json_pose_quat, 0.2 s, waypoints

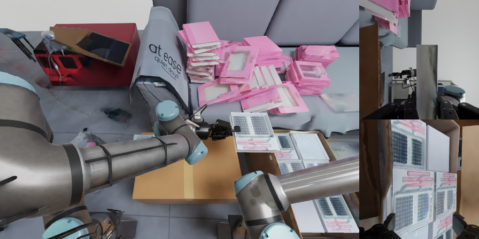R 279 -878 -11, -1 69 -72, -2 72 69, 87. L 365 -243 218, 0 -100 0, 1 0 100, 30. Camera 67 -28 778, 53 2 -85, 2 -100 -1
{"right": {"position": [0.279, -0.878, -0.011], "rotation": [0.004, 0.010, -0.927, -0.374], "gripper": 0.087}, "left": {"position": [0.365, -0.243, 0.218], "rotation": [0.706, 0.708, 0.004, -0.004], "gripper": 0.030}}

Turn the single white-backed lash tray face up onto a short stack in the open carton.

{"right": {"position": [0.280, -0.878, -0.011]}, "left": {"position": [0.364, -0.246, 0.222], "rotation": [0.706, 0.709, 0.001, -0.001], "gripper": 0.000}}
